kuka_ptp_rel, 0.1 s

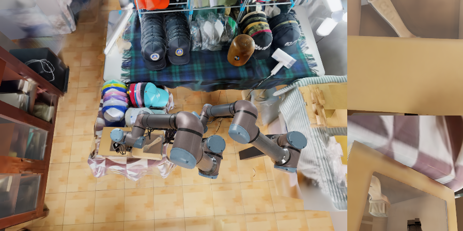R joints 151 -30 89 -192 -37 -39, 57 577 80, -50 75 -43, -83 -56 1, 0. L joints 161 -65 108 -128 -91 -13, 59 808 101, -1 -7 -100, -100 9 0, 0. Camera -180 516 1456, 31 -1 -95, -5 -100 0

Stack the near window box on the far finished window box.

R: PTP_REL {A1 0.05, A2 -0.01, A3 -0.10, A4 0.06, A5 -0.04, A6 0.06}
R: GRIP(0.4)
